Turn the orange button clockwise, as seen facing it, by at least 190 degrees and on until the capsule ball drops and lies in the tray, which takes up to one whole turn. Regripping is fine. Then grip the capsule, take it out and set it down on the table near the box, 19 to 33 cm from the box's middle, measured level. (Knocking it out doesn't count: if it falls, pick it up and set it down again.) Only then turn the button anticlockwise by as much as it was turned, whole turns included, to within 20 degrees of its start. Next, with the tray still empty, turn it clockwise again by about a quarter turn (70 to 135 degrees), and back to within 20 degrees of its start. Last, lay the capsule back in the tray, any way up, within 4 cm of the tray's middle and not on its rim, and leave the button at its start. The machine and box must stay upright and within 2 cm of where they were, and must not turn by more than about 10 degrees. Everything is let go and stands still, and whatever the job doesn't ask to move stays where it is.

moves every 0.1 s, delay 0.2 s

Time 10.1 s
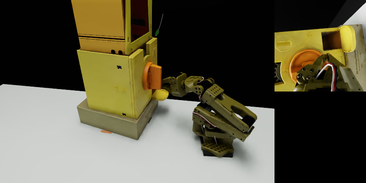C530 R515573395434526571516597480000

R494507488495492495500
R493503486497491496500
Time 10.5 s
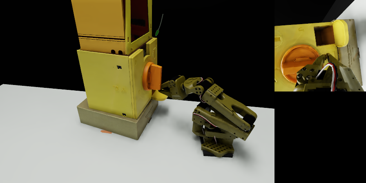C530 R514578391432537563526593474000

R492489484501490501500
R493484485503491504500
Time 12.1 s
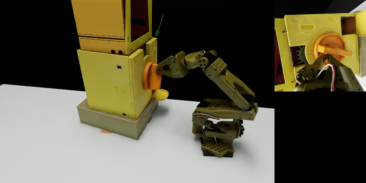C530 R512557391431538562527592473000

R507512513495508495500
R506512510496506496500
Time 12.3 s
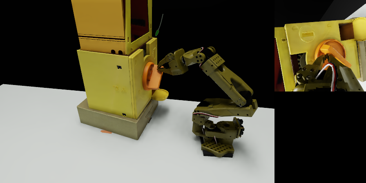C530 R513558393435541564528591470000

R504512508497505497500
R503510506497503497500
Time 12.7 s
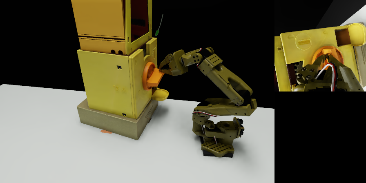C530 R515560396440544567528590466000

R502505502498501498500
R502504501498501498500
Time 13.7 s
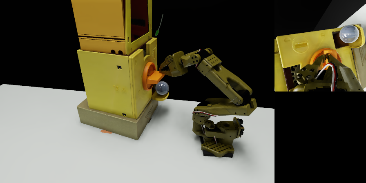C530 R515562397442546567529589464000

hold
hold
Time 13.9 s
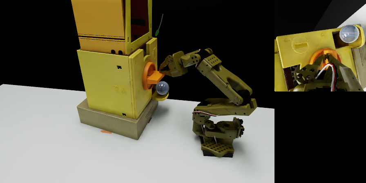C530 R515562397442546567529589464000

R504494499499503503514
R509489498497506506507
R516489495492515518516
R521491493489523530510
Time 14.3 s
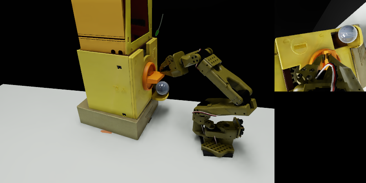C530 R517563397445550567527586458008

R519500494486525534525
R515512496481524533519
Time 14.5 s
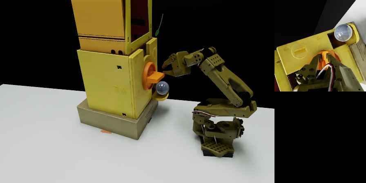C530 R520561396446548570509585449013

R507521498478522531526
R500526500477520531517
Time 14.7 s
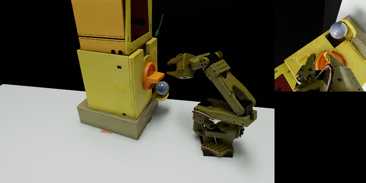C530 R524564395449546573472572436032

R492531504476518531519
R485532506478517531511
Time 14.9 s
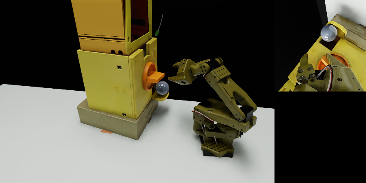C530 R525570395451549572454555430043

R482527507484511524507
R482522508490506516500
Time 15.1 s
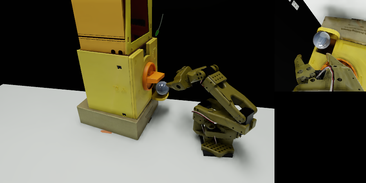C530 R523577397451551570433529432054

R485516509495502508500
R488510510498500503500
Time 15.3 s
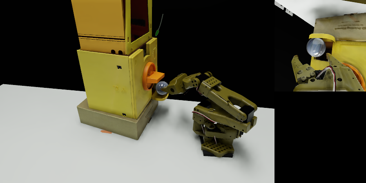C530 R519583399447550569424508435058

R491504508499500501500
R493500507
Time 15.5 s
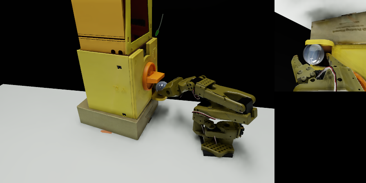C530 R518586401447551568424506436058

R496496505501501502472
R498493503502501503472
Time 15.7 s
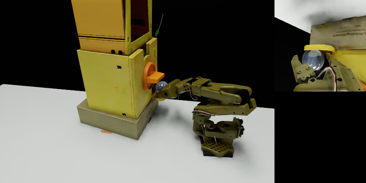C530 R517589402448554566424506436058

R498492502502500503481
R497492502502500503486
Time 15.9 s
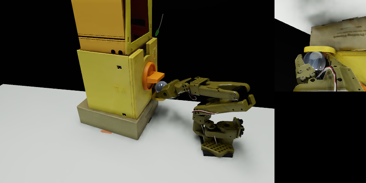C530 R517589402449555566423506436048

R496492502503499503486
R496492501503499503486
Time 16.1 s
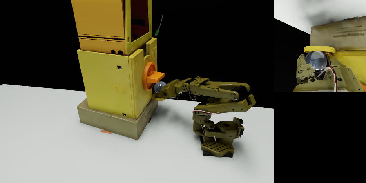C530 R517589402449555566423505436045

R497492501503499503490
R498493501503500503490
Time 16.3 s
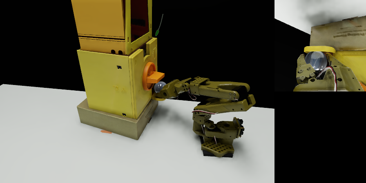C530 R517589402449555566423505436045

R498496501
R499496501
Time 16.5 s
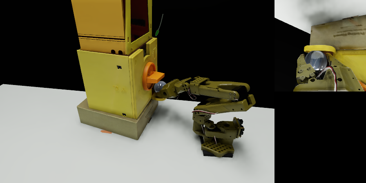C530 R517589403449554566423505436045

R499497501
hold
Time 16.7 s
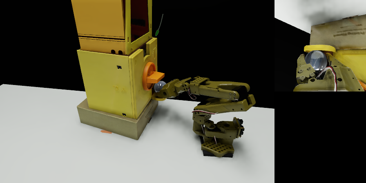C530 R516589403448554567423505436045

hold
hold
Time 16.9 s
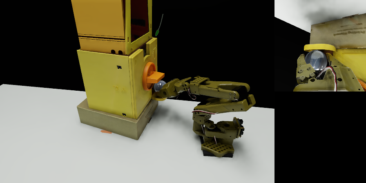C530 R516588403448554567423505436045

R502495499505497497490
R505491498511495495490
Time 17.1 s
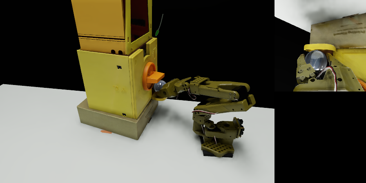C530 R516588403448553567423505437045

R517489499510500492490
R528491501506506490490
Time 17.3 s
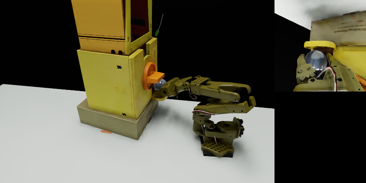C530 R516584403446547570425511435045

R535506499490514488490
R538523495474519487490
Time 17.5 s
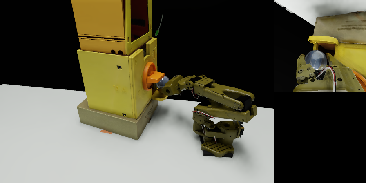C530 R522583403452548573424519438045

R526537488466513485490
R514548481462505483490
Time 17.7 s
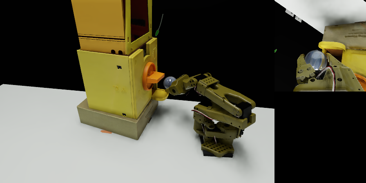C530 R529587402466563570419517445045

R506541480469498485490
R502531483478496489490
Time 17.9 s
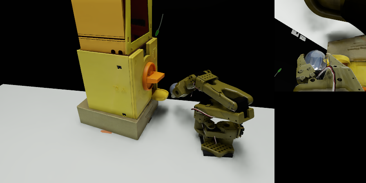C530 R532596399477582552418512445045

R500520488486496493490
R500515490490496495490
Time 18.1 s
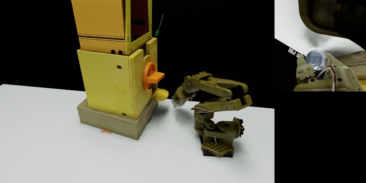C530 R533601396482589541419510443045

R500510493493497496490
R501508493494498497490
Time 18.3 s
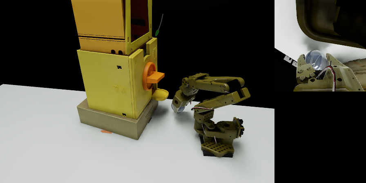C530 R533605394485593533421508440045

R501506495496499498490
R500504497497499498490
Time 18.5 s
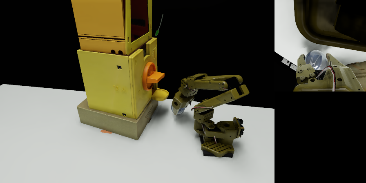C530 R533606393486594530421508439045

R501503497
R501503497
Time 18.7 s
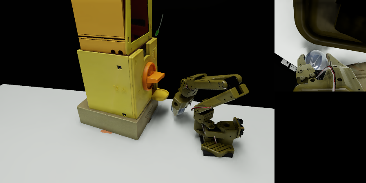C530 R533606393486595529422508438045

R501503498
R501502498
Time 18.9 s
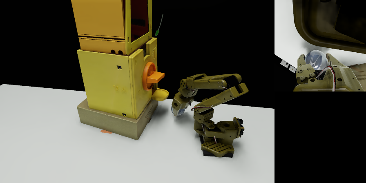C530 R533606393487595528422507438045

R500502498
hold
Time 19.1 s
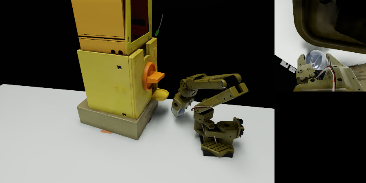C530 R533607393487595528422507438045

hold
hold
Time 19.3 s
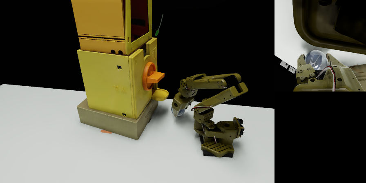C530 R533607392487595527422507438045

hold
R500500500500500500514
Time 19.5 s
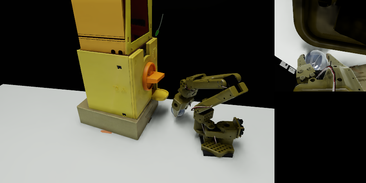C530 R533607392487595527422507438045

R500500500500500500510
R500500500500500500507
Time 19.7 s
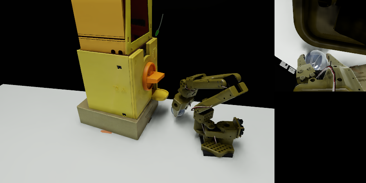C530 R533607392487595527422507438047

hold
hold
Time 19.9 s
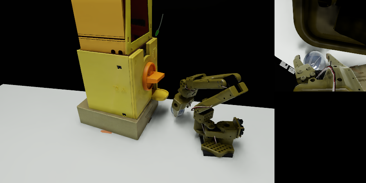C530 R533607392487595527422507438054

hold
R499500498500498500509
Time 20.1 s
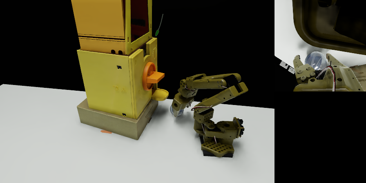C530 R533607392487595527422507438055

R497500497500497500509
R494496499504491500506
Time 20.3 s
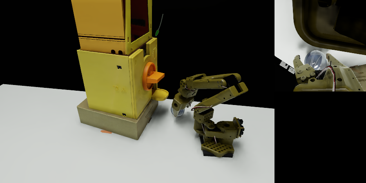C530 R533607392487595527423507437057

R493491501507486501500
R489481502514476501500
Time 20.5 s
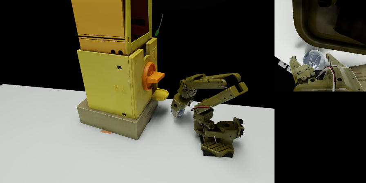C530 R532607392486595527424507435062

R485475501519468500500
R483471502524466501489
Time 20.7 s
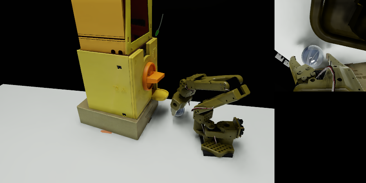C530 R529603393480592533436514424063

R484470501527466500489
R486471502531468500476
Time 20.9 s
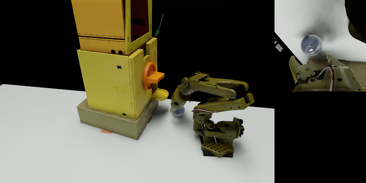C530 R527599393474588539452523416061

R488472503533470499482
R489473504535474498471
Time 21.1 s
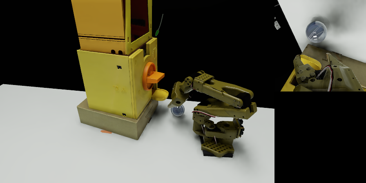C530 R523591393460576552478547414047

R489475506537477497480
R490477507538481496477
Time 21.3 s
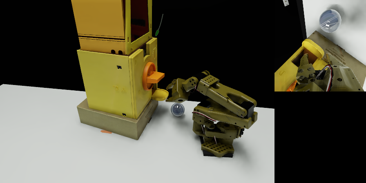C530 R521587394453567558491562422034

R491478508538485496487
R493482506530490497486
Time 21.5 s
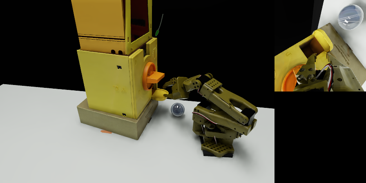C530 R518580395443547568507585447015

R496488503521494497493
R499495501511497498500
